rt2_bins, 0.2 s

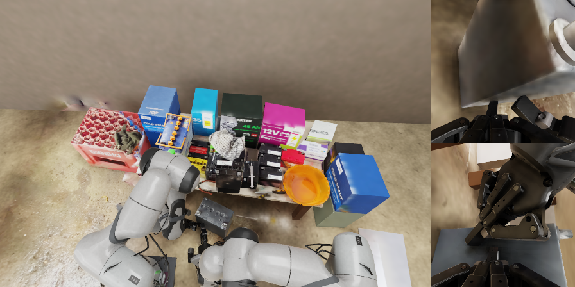R 280 143 105, 96 21 -17, 19 -8 98, 0. L 293 168 79, 21 -66 -72, -47 -71 52, 0. Camera -87 36 1490, 55 4 -83, 6 -100 -1

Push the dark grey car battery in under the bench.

0 129 128 128 129 128 127 255 129 128 129 128 128 129 255
